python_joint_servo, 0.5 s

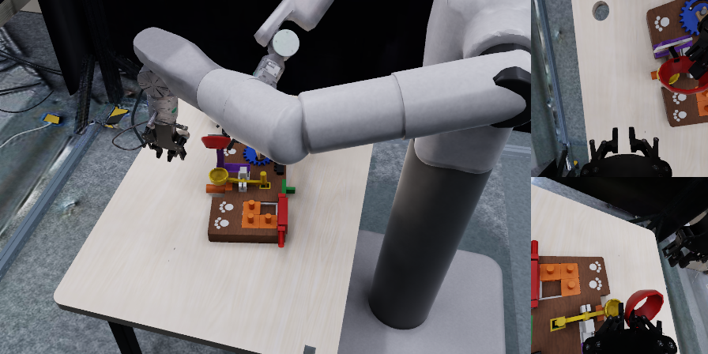R joints 74 32 -118 -82 39 -6 5, 463 6 157, 32 73 -60, 89 -2 45, 6. L joints -79 19 95 -53 -14 30 -60, 574 100 189, 18 -16 -97, -98 2 -18, 17. Camera 167 853 984, 17 -67 -72, -97 -24 0
right.servo_j([1.287, 0.558, -2.057, -1.429, 0.684, -0.108, 0.089])
right.gripper.move(0.006)
left.servo_j([-1.380, 0.331, 1.653, -0.933, -0.248, 0.526, -1.047])
left.gripper.move(0.017)

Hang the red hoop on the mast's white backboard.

right.servo_j([1.397, 0.450, -2.105, -1.523, 0.654, 0.274, 0.087])
right.gripper.move(0.000)
left.gripper.move(0.016)
